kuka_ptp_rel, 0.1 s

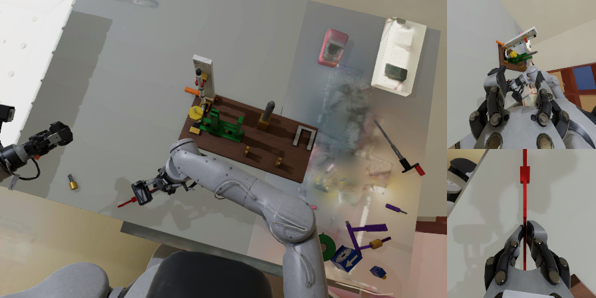R joints -3 -104 -13 -60 -23 -53 38, 276 231 16, -35 39 -85, 75 66 0, 6. L joints -138 -37 161 -107 -79 -46 -43, 336 438 302, 74 -63 -23, -15 -49 86, 57. Camera 242 4 1031, 21 6 -98, 26 -97 0

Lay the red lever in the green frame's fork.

R: PTP_REL {A1 1.44, A2 0.18, A3 0.37, A4 -0.85, A5 2.97, A6 0.51, A7 2.28}
R: GRIP(0.0)
L: GRIP(45.3)
